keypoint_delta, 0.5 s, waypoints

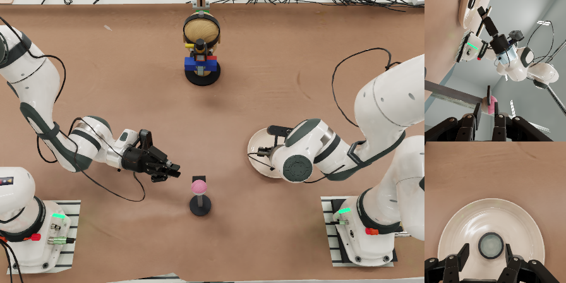R 235 1014 427, 7 86 50, 99 1 -15, 61. L -101 914 319, 93 -19 -33, -1 -88 48, 25. Camera 1072, 1 91 42, 100 -1 0

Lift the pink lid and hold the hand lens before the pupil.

R503494495507503495498501496 L499500499501506497500498502
